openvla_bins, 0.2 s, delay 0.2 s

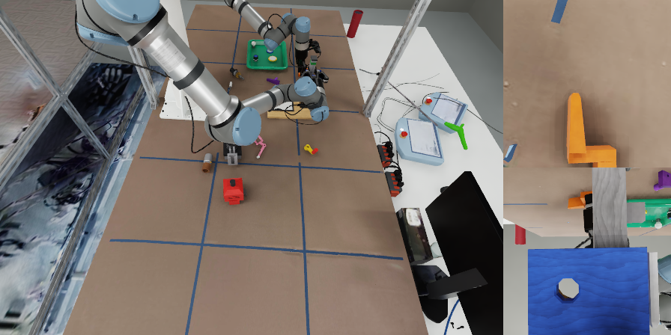R 295 -479 1256, 2 -82 57, -100 -2 2, 30. L 306 -591 1597, 13 53 83, 22 81 -55, 40. Camera 1005, 1 -57 -82

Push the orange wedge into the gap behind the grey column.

128 128 128 128 128 128 0 128 128 128 128 128 128 119
